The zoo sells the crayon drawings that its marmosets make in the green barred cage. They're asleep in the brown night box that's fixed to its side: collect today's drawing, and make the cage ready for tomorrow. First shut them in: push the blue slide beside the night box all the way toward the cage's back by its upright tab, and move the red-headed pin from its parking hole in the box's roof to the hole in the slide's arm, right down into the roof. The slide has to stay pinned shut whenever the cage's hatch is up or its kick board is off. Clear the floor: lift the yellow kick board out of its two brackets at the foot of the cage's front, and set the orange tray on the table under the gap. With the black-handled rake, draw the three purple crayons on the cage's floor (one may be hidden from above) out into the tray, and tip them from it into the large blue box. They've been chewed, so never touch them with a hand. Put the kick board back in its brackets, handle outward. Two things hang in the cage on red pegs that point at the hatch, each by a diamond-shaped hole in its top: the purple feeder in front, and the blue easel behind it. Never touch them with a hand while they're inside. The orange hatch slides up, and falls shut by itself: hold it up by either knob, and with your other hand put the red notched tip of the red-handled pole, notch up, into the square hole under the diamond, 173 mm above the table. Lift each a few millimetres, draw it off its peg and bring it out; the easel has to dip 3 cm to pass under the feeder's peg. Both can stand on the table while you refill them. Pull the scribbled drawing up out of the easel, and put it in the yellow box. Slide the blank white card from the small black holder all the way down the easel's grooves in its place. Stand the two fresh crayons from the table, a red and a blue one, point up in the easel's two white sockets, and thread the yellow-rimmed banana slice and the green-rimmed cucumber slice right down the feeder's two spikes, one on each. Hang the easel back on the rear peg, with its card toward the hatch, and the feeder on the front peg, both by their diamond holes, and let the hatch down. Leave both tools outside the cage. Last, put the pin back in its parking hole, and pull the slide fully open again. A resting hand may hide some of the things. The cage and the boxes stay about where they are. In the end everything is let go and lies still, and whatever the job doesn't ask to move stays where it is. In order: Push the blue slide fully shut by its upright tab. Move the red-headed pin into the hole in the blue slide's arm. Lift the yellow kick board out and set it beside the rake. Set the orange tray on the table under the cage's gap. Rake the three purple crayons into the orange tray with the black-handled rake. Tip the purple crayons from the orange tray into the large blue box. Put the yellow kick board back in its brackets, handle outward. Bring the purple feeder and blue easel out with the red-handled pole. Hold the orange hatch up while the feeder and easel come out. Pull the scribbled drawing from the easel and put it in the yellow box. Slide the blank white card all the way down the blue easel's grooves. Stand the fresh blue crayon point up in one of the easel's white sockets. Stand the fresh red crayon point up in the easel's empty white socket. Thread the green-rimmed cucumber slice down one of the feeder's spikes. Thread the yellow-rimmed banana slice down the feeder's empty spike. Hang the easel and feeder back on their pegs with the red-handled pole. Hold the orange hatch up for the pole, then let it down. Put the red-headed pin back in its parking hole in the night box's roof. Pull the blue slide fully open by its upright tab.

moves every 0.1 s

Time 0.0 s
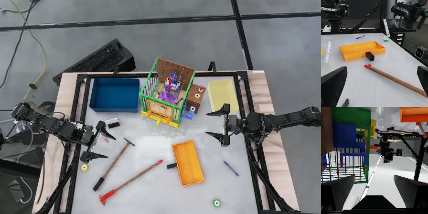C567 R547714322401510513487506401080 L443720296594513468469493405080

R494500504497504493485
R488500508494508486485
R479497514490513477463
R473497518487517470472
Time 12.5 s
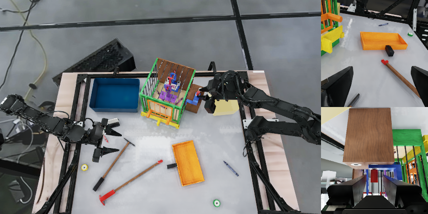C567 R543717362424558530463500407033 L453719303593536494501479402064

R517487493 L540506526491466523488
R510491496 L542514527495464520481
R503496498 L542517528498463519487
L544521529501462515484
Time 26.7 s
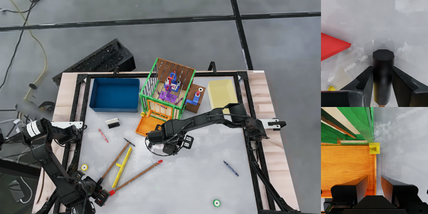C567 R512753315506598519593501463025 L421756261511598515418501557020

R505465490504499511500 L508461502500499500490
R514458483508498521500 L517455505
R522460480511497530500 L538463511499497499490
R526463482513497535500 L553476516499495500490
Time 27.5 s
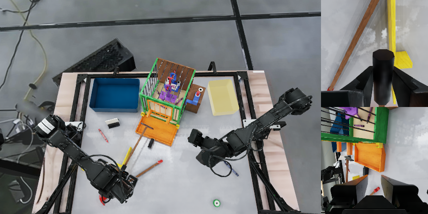C567 R530725307432561541560578484026 L454738274507598516410500544020

R532467517513497536500 L536518529499492500490
R531464524513497534500 L521520522499493500490
R524469523510498526500 L507513511500497501490
R518476517507498519500 L502505504
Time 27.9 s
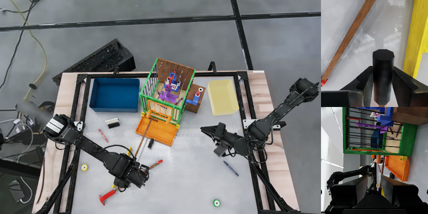C567 R541712315413521544523597500026 L462744282506599515407500537020

R508487508503499510500
R503497502501500503500
hold
hold
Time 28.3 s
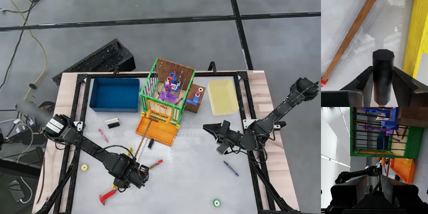C567 R542710316412515544518598502026 L461744282506599515407500538020

hold
hold
L505500511
L510501520501500499490
L515500534
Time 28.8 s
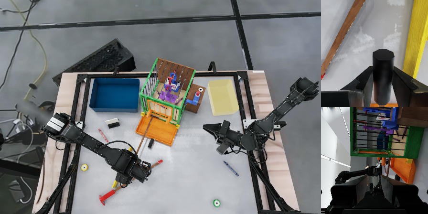C567 R542710316412515544518598501026 L463744286506599515407499537020

L517498541502500498490
L518498545
L519499546
L519499546
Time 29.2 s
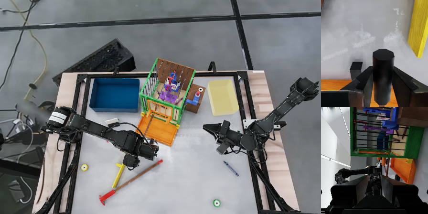C567 R542710316412515544518598501026 L471743305507598517407500537020

L519499546
L519500546
L519500546
L516502540
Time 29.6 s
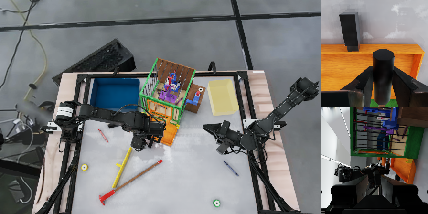C567 R542710316412515544518598501026 L477743321507598516407500537020

L514504533
L508508517
L503512505
L500509499
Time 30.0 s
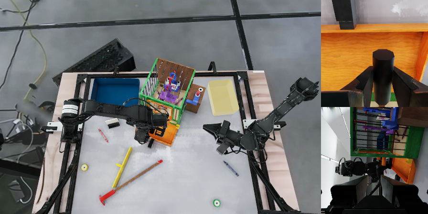C567 R542710316412515544518598501026 L481746329507598516408500538020

L500503500
L496501490
L492501480
L488501473
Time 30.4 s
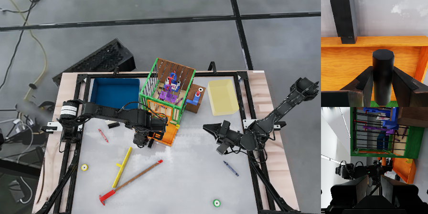C567 R542710316412515544518598501026 L479747324507598516408500538020

L488500472
L488500471
L488500470
L488500470
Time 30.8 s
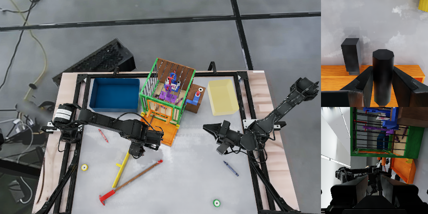C567 R542710316412515544518598501026 L474747313507598516408500538020

L487501471
L487500471
L487500471
L487500471
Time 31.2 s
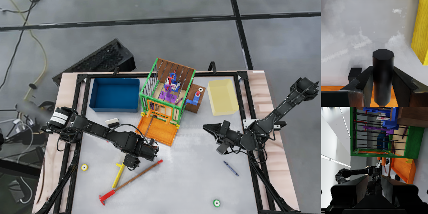C567 R542710316412515544518598501026 L469747301507598516408500538020

L487500470
L487500470
L488500470
L488499472499500500490
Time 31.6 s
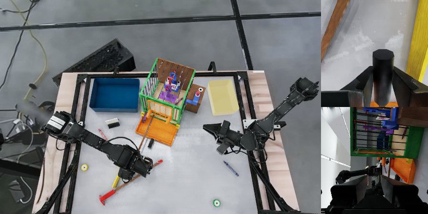C567 R542710316412515544518598501026 L464747289508598517408501538020

L489498473
L492493480499499501490
L495488487498499501490
L498491494
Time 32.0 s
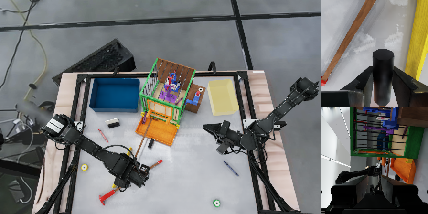C567 R542710316412515544518598501026 L462744282507599515407501537020

L499497498
hold
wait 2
L506500507
L514499513
